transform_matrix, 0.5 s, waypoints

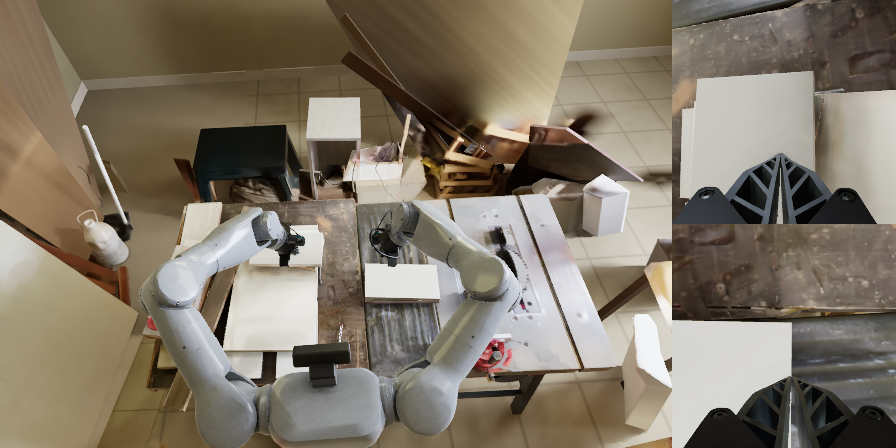R 495 -192 97, 11 29 -95, 99 -8 9, 0. L 519 85 117, 22 -32 -92, -96 7 -26, 0. Camera -184 -30 1271, 57 -2 -82, -6 -100 -2
right matrix: 0.048 0.992 0.113 0.495 0.954 -0.079 0.288 -0.192 0.295 0.094 -0.951 0.097; gripper: 0.000
left matrix: -0.151 -0.964 0.220 0.519 -0.944 0.074 -0.322 0.085 0.294 -0.256 -0.921 0.117; gripper: 0.000

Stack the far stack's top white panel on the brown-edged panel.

right matrix: 0.054 0.991 0.121 0.538 0.952 -0.087 0.294 -0.073 0.302 0.099 -0.948 0.107
left matrix: -0.153 -0.970 0.189 0.568 -0.940 0.084 -0.331 0.211 0.305 -0.228 -0.925 0.117
